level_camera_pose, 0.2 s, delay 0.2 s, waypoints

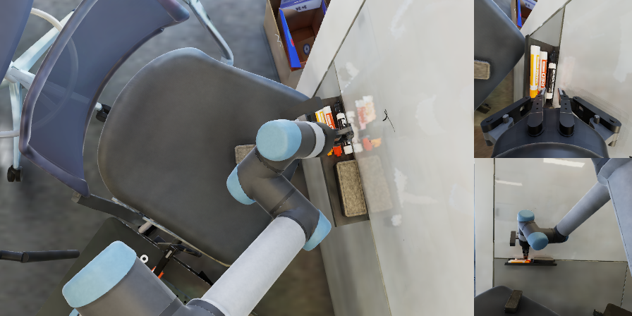R 237 1247 220, 57 81 14, 76 -59 27, 26. Camera 1410, 0 99 14, 100 0 0
R559812305557581514576441527026

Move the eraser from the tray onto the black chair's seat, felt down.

R557804295558580515576441526027
